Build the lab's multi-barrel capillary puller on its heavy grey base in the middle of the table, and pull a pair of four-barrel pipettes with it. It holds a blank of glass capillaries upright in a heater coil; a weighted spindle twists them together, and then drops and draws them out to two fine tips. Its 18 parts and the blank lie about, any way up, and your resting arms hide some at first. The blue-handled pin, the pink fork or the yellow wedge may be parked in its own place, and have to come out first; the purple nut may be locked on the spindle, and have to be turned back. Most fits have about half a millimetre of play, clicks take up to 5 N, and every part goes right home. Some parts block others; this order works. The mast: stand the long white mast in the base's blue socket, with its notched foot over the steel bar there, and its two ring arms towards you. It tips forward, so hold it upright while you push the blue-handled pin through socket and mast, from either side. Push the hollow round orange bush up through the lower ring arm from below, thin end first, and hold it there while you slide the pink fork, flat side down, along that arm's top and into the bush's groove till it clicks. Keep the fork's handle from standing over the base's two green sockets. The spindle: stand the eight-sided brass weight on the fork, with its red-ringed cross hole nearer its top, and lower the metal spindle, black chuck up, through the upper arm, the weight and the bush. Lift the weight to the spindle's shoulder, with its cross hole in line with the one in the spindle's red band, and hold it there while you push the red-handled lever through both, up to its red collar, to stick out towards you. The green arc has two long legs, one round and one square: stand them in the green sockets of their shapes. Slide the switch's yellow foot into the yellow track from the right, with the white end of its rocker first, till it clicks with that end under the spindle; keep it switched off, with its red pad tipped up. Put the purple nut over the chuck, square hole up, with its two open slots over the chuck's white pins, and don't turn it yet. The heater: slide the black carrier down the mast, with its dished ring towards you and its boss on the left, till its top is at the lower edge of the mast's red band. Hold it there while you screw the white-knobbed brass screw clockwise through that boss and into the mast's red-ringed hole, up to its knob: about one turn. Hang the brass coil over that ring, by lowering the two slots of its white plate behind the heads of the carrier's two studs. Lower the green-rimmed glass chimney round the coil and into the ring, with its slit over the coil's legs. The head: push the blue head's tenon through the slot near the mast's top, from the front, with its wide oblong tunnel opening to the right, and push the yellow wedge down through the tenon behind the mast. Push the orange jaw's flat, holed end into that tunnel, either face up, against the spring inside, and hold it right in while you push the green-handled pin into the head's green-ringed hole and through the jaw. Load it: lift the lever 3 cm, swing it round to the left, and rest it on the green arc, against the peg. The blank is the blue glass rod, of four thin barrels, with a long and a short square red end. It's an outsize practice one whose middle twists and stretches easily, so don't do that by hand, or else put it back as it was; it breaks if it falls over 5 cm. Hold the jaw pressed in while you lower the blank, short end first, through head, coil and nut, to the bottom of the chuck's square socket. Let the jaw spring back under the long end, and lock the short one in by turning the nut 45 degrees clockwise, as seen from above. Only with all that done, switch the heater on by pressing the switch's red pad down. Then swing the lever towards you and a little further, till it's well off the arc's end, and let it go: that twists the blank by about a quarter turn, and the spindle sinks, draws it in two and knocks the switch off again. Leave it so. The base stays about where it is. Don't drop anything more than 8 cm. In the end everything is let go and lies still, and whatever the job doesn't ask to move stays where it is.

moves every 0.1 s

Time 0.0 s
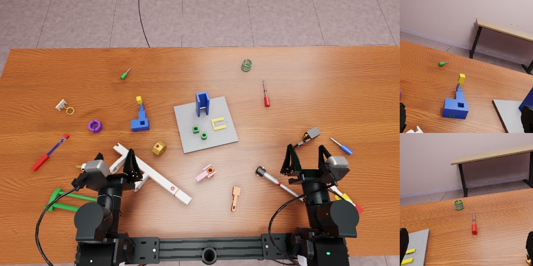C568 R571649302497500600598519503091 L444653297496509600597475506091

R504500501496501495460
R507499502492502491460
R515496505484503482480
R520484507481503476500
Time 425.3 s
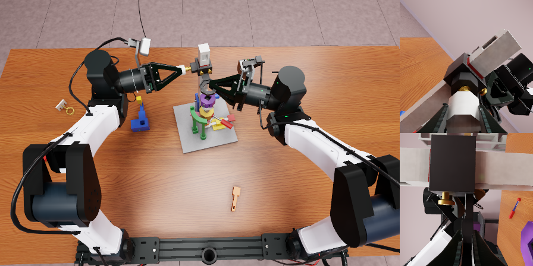C568 R506630337404502528503600503008 L489629347597499525515423438023

L496499499436501484490
L496500499432501483490
L495499499431501482490
L495499499434501483490
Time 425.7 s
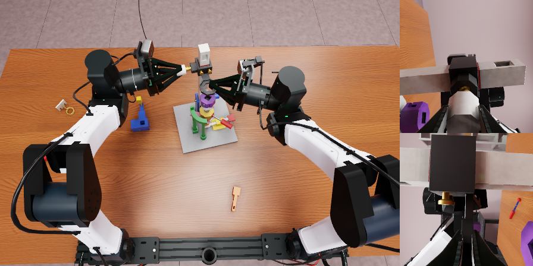C568 R506630337404502528503600503008 L489629346597499525500400496023

L495500499437501484490
L495500499456501489490
L494500499473501493490
L494500499486501496490
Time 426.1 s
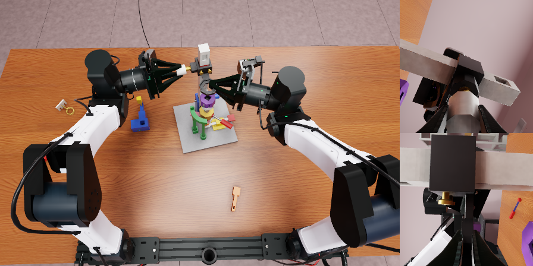C568 R506630337404501528502600503008 L489629346597499525490407536023

L494500499492500498490
L494501499495500499490
L494501499497500500490
L494501499
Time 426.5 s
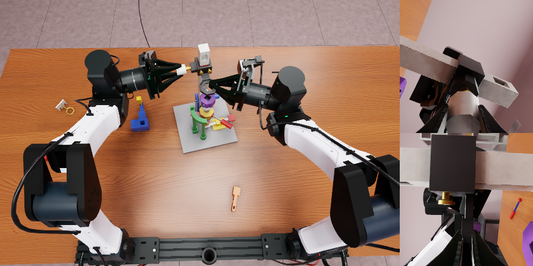C568 R506630337404501528502600503008 L490629346597499525489409539023

L494501499
L494501499
L494500499
L494500499
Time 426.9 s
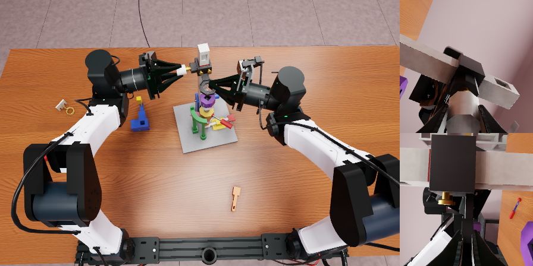C568 R506630337404501528502600503008 L490629346597499525489409541023

L496499498
L496499498
L496499498
L496499498
L496499498
L496499498
L496499498
L497499499
L497499499
L497499498
L497499498
L497499499
L497499499
L497499499
L502499498500501500504
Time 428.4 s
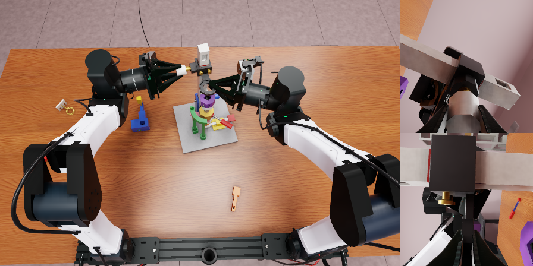C568 R506630337404502528503600503008 L489630346597499525489409541023

L506499498
L506499498510501502500
L506499498520500505500
L505499499540500510500
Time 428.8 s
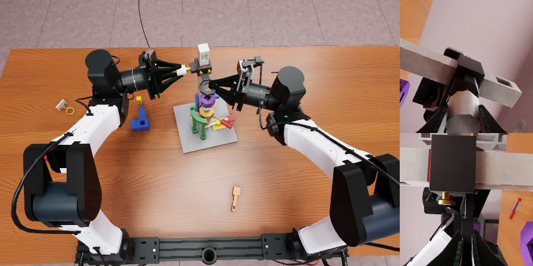C568 R506630337404502528503600503008 L489630346597499525491405531023

L505499499557499514500
L506499499569499517500
L506499499575499519500
L507499499578499520500
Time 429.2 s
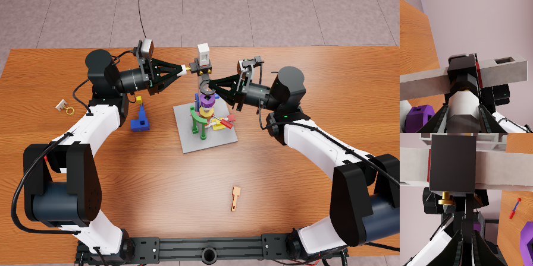C568 R506630337404502528503600503008 L489630346597500525507405470023

L507499499580499520500
L508499499580499520500
L508499499580499521500
L508500499580499521500
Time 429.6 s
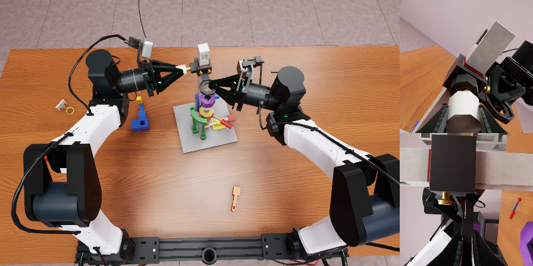C568 R506630337404502528503600503008 L489629347597500525522455414024

L508499499581499521500
L509499499581499521500
L509499499581499521500
L509499499578499520500
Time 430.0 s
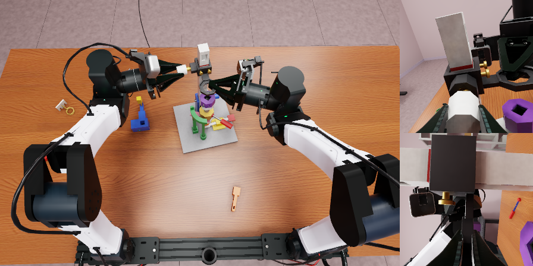C568 R506630337404502528503600503008 L490628347597500526525532409024

L509499499575499519500
L509499499570499518500
L509500499566499517500
L509500499560499516500
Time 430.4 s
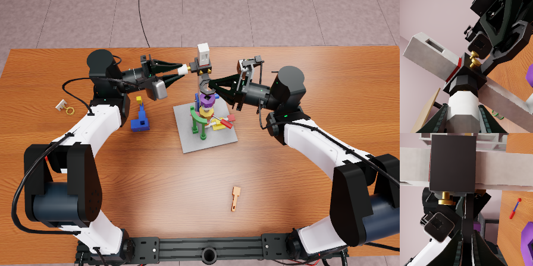C568 R506630337404501528502600503008 L490627347596499526514586451024

L509500499556500515500
L509500499551500514500
L509500499548500513500
L508499499545499512500
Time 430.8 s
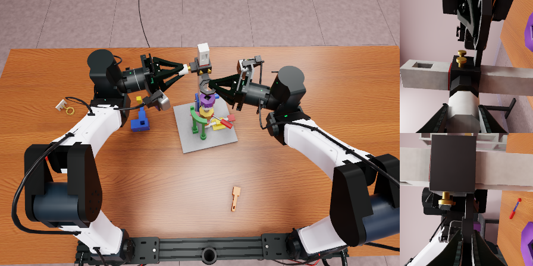C568 R506630337404501528502600503008 L491627346596499527501600500024

L506499500542499511500
L505500500538499510500
L505500501536499510500
L505500501526499507500
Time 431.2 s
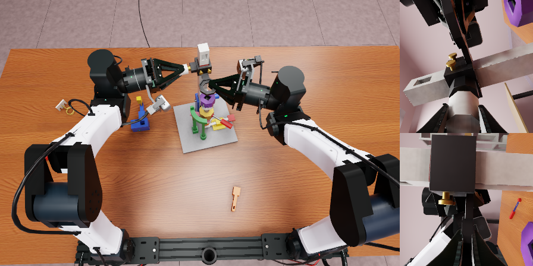C568 R506630337404501528502600503008 L491627346596499526491593536024

L505500501516499504500
L505500501507499502500
L505500501503499501500
L505500501
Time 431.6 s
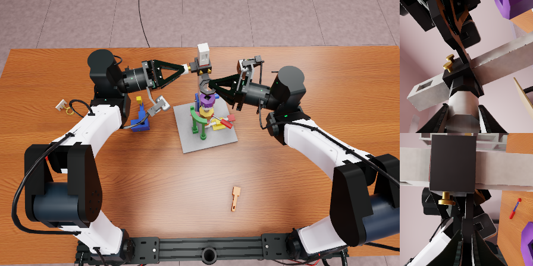C568 R506630337404501528502600503008 L491627346596499526488588546024

L505500501
L505500501
L505500501
L504500501
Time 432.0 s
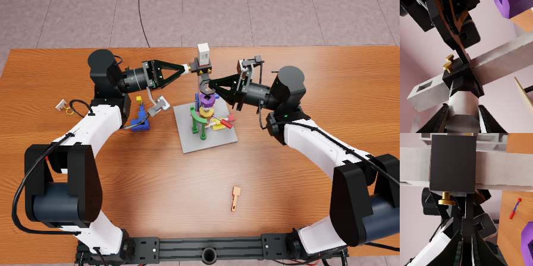C568 R506630337404501528502600503008 L491627346596499527488588546024

L504500501
L503500500
L503500500
L503500500
L503500500
L503500500
L503500500
L503500500
L503500500
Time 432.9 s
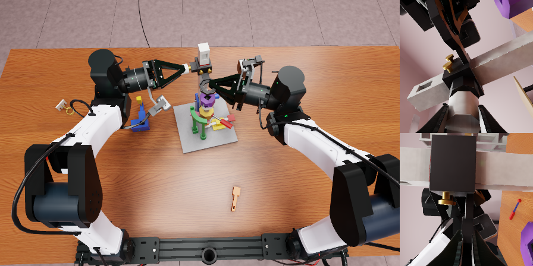C568 R506630337404501529502600503008 L491627346596499527488588546024

L502500500
L502500500
L500498499500501500525
L497496498501501500525
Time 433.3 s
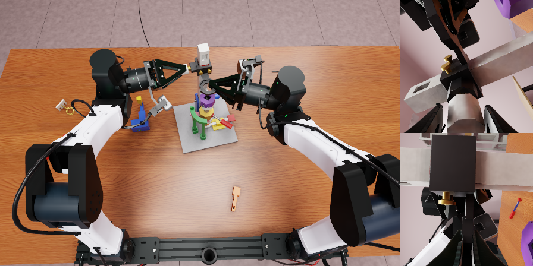C568 R506630337404501528502600503008 L492627346596499527488589545041

L496495497481502494514
R501501500499500500494 L493495498459502488500
L493496498441503483500
R501502501 L493496498432503481500
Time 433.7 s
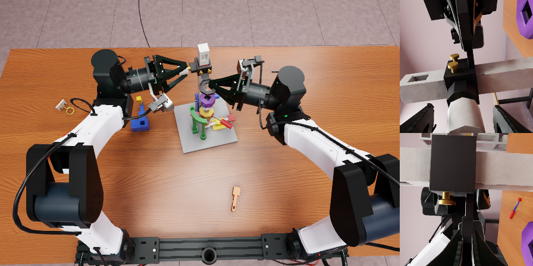C568 R506630337404501528502600503008 L492627347596499527498600509047

R501502501 L493496498427503480500
R501502501498500500494 L493497499425503479500
R501502501 L493496499425503479500
R501502501 L493496499424503479500
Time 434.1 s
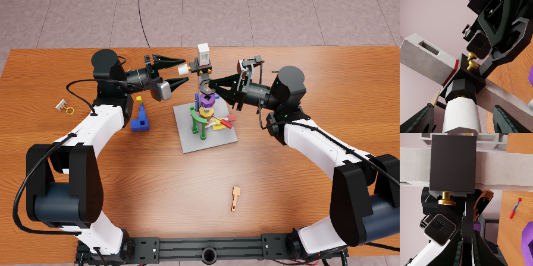C568 R506630337404501528502600503008 L492628347596500528517578440047

R501502501 L493496499424503479500
R501502501 L493497500424503479500
R501502501 L493497500424503479500
R501502501 L494497500423504479500
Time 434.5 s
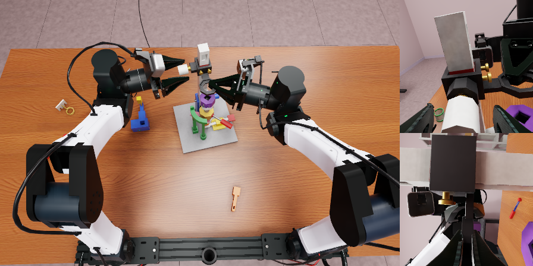C568 R506630337404501528502600503008 L492628348596500527527511404047

R501502501 L494498500423504479500
R501502501 L494498500424504479500
R501502501 L494498500424504480500
R501502501 L494499500424504480500
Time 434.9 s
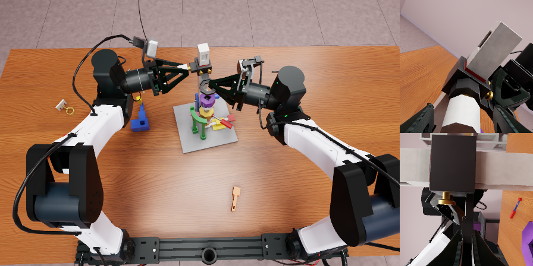C568 R506630337404501528502600503008 L492629348596500527521436426047

R501502501 L494499500424504480500
R501501501 L494498500425504480500
R501502501 L494498501424505480500
L494498501424505480500
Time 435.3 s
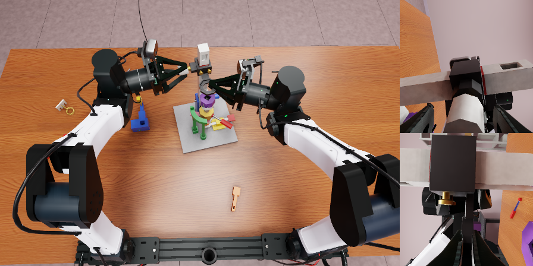C568 R506630337404501528502600503008 L492630347596500527503400491047

L494499501446504485500
L494500501467504491500
L494501501484504496500
L494501501493504498500
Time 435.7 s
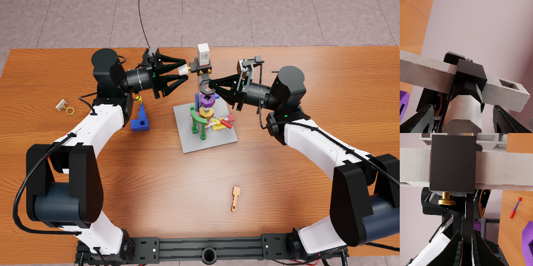C568 R506630337404501528502600503008 L493630346596500526493404528047

L494500501498504499500
L494500501501504500500
L494500501502503500500
L494499501502503500500
L494500501502503500500
L494500501502503500500
L494500501503503500500
L494500501503503500500
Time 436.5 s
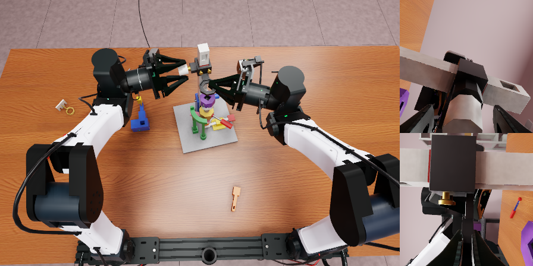C568 R506630337404502528502600502008 L493630346597500526492405530047

L494500501502503500500
L494500501502503500500
L494500501502503500500
L494500501502503500500
L494500501502503500500
L494500501503503500500
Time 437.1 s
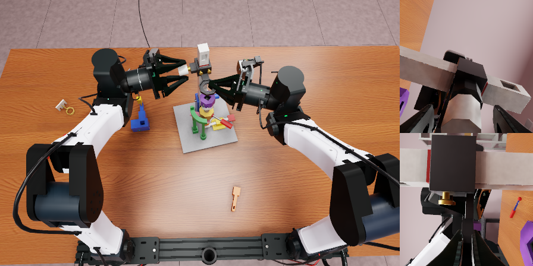C568 R506630337404502528502600502008 L493630346597500525492405530047

L495500501503503500500
L495500501
L495499501
L495498502
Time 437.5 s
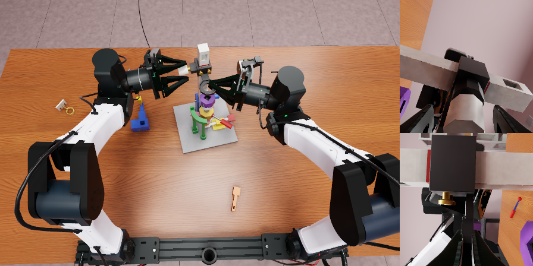C568 R506630337404502528502600502008 L493630346597500523493405530047

L495498502
L495498502
L495499502
L495499502
L491498503501501500494
L488497503499501500494
L489498503499501500495
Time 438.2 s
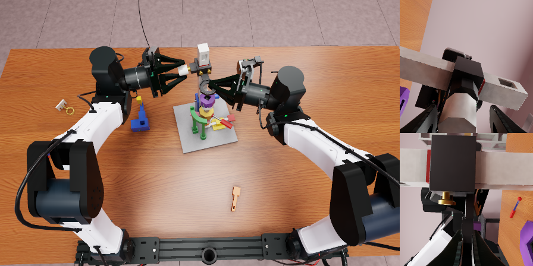C568 R506630337404502528502600502008 L491629347597500522493405529042

L493499501
L498502500498500500500
L502504499
L501503499
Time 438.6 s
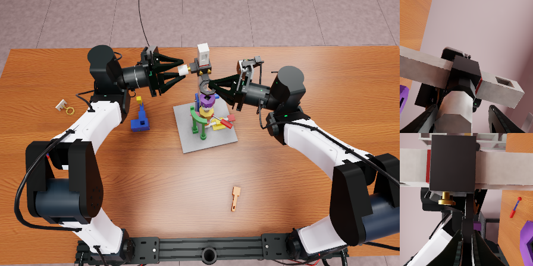C568 R506630337404502528502600502008 L491629347598500522493405529041

L501503499
L501503499
L501503499
L500503499
L500503499
L500503499
L500503499
L500503499
L500503499
L500503499
L499503499
L499502499
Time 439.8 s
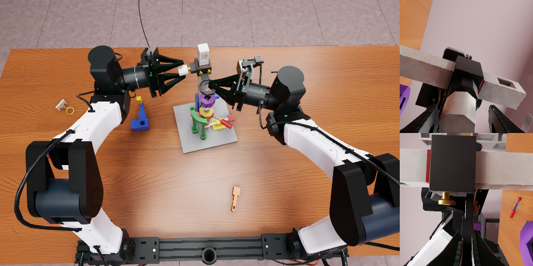C568 R506630337404502528502600502008 L491630346598500522493405530041

hold
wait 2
L500500499499499500494
L500500499499500500494
L500498499500500500488
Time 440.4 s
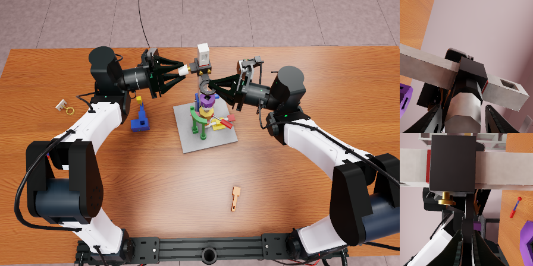C568 R506630337404502528502600502008 L491630346597500522493406532033

L500497499501500500488
L500497499501500500488
L500497499501500500488
L500497499501500500494
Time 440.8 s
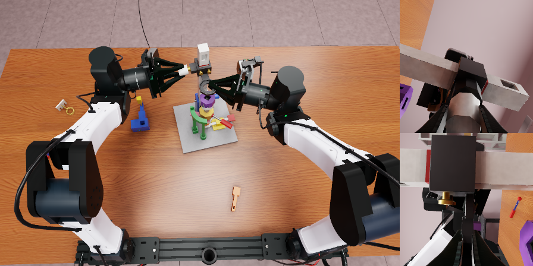C568 R506631337404502528502600502008 L491630346597500522493406532024

L500497499501500500494
L503497499509500501494
L506497498517501503504
L505498498535501508500
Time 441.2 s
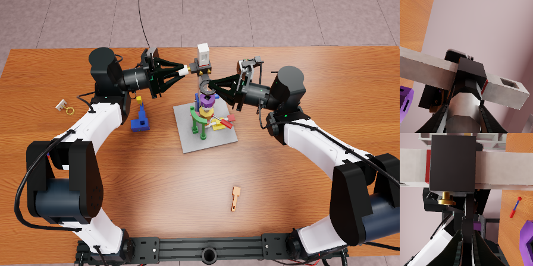C568 R506631337404502528502600502008 L491630347597500523494403525024

L506497499551501512500
L506497499564501515500
L507496498572501516500
L507496498576501517500
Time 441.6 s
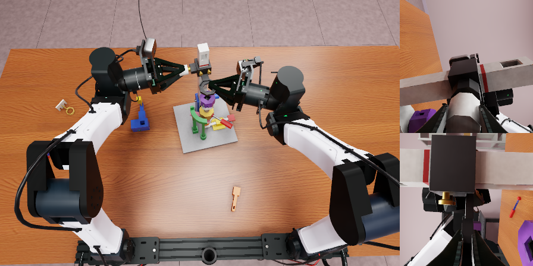C568 R506631337404502528502600501008 L491631348597500524508405470024

R500498499 L507496498578501518500
R500498499 L507497498578501518500
L508497498577502518500
L508498498573502517500
